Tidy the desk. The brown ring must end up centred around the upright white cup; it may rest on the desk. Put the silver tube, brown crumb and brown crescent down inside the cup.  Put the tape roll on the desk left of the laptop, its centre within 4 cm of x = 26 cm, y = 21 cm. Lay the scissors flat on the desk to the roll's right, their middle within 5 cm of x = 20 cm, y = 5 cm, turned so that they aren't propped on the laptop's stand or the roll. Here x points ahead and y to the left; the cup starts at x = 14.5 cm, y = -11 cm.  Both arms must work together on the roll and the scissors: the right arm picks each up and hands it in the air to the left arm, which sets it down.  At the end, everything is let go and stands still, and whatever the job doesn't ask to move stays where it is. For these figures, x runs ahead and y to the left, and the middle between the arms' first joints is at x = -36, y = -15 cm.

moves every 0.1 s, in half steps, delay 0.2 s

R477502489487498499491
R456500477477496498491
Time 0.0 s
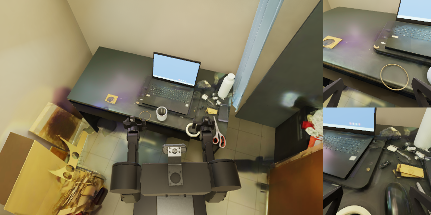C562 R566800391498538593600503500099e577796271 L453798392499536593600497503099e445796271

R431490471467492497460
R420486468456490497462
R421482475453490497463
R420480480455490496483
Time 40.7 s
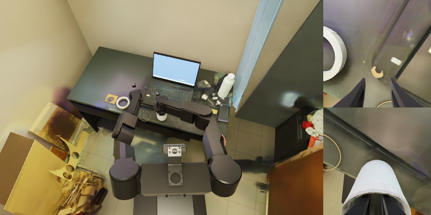C562 R497807406499600503596501527015e557733366 L452813434494597524597501523035e435757348

R501506496
hold
hold
R500498500500500500495 L500502500500490500500
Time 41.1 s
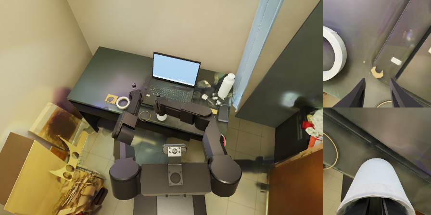C562 R497809405499600502596500528015e557734366 L452813434494597524597501523035e435757349

R500498500500500500495 L500502500500482500500
R500486500500500500494 L507506501500474497500
R500474500500500500495 L507504504501470499500
R499452501 L507502504500476500500
R499428504 L504500504500482500500
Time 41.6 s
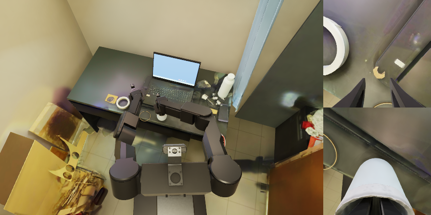C562 R497809404500600501596500526004e557732367 L451815433490597522592500540035e438757349

R502412510 L502492510500490500500
R504412507504498504500 L503488511
R530424512507496507500 L502488510
R560434518509494508500e579446506 L503490508
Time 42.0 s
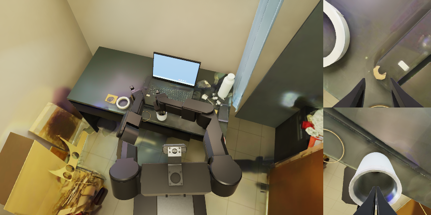C562 R498796405501600503596499527002e562726368 L451816432489597520588500547035e441757350

R606454534514496508507e616458497 L503490508
R633466546521494506507 L503490508
R640490539521492509510 L502490507
R635500534523492511508 L502494504
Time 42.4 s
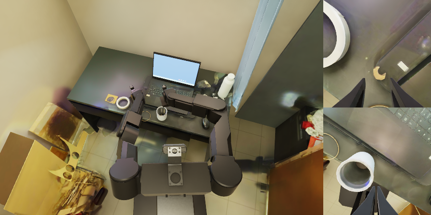C562 R515787411495599512595501531006e579719367 L452816433489597520588500547035e441757350

R630510529523492511512
R630516529524492512508
R632520532524492512509e611532432
R638522534524494512506e598532428
